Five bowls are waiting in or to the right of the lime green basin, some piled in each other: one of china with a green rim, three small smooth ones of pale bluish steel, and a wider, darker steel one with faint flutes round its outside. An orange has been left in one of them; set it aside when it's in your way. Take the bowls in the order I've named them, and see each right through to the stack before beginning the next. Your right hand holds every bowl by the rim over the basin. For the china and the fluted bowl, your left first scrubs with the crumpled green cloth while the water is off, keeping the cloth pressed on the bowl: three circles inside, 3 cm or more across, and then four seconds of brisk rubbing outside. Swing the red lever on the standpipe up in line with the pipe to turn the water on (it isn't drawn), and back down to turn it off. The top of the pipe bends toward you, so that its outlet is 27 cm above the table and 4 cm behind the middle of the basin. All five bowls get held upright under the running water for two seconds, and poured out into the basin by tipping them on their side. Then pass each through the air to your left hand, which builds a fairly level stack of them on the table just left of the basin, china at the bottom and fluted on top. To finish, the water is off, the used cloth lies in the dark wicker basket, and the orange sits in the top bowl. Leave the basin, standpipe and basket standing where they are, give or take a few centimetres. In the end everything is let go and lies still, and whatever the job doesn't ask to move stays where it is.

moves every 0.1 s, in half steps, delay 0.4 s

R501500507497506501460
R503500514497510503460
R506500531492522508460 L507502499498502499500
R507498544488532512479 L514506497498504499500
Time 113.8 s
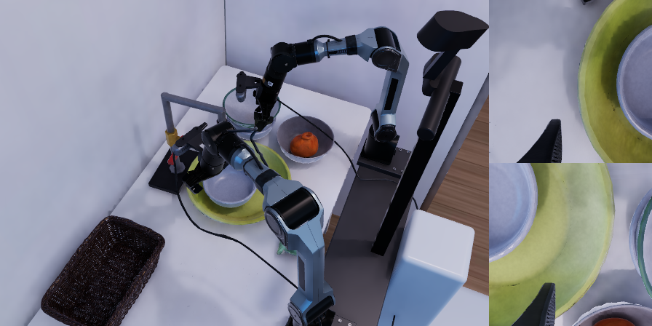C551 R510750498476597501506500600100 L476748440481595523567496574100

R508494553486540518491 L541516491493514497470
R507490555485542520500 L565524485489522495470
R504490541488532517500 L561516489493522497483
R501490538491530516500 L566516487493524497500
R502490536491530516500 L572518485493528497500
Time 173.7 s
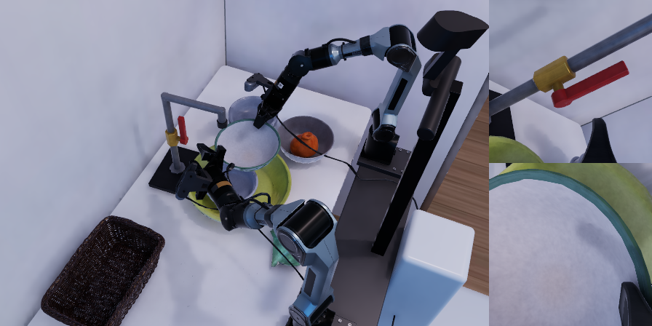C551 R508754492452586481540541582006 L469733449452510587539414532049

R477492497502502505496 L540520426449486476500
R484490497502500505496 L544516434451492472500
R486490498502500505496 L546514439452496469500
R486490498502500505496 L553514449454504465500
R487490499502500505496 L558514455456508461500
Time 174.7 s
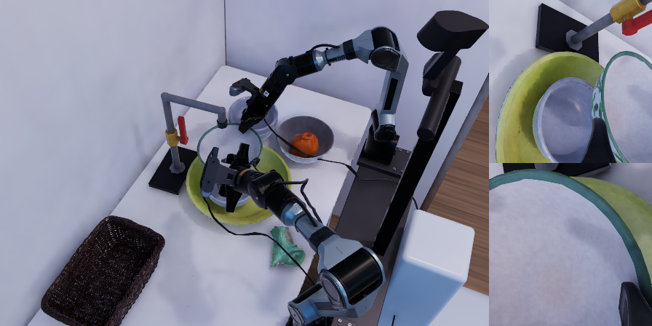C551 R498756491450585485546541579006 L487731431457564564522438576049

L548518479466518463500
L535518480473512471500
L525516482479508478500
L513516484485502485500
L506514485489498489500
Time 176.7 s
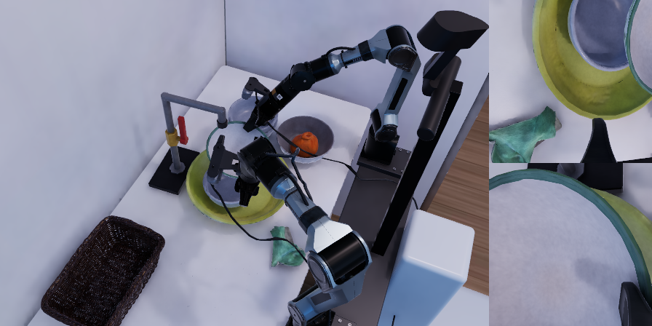C551 R502753489436576490522530593006 L502731427492590543522459589049

R509470489533476534496
R508468486533476534496
R508468486533476534496
R506466485533476534496
R507464483535476535496
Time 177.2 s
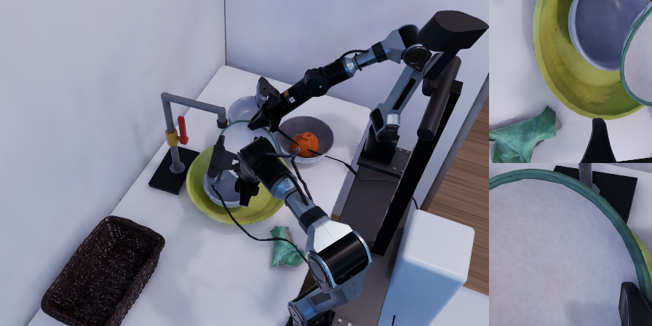C551 R505748487423563492497509600006 L502731427492590543522459589049

R507462483535478535496
R508462482537478535496
R508462482534480537496
R508462482534480537496
R508462482534482537496
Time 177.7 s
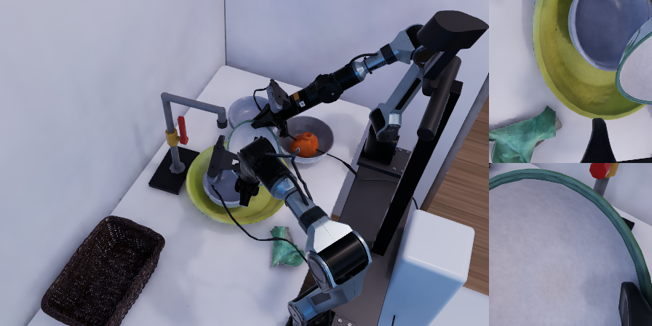C551 R506744484415551490481487597006 L502731427492590543522459589049

R507462479536480537496
R509462478536480537496
R510462476536482537496
R513462475537482540496
R514464473537482540496
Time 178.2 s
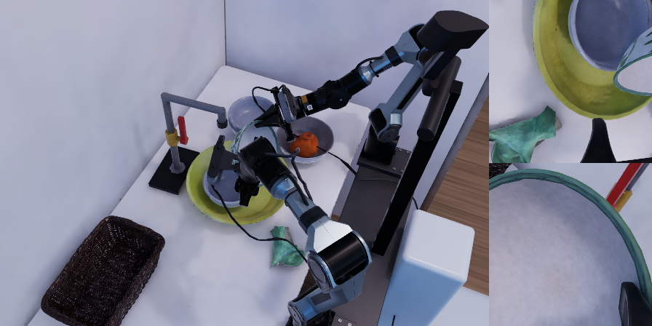C551 R508740481408536487472460587006 L502731427492590543522459589049

R515466476535484539496
R513468475534484537496
R511476479529488530496
R511480481526490526496
R511484479525490524496
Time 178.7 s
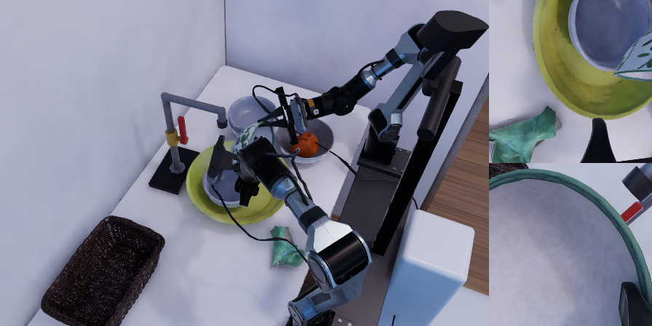C551 R510735477404520482473435571006 L502731427492590543522459589049

R511486479525490524496
R511486481521490522496
R510486482517492520496
R508486486513494516496
R507488490508496512496
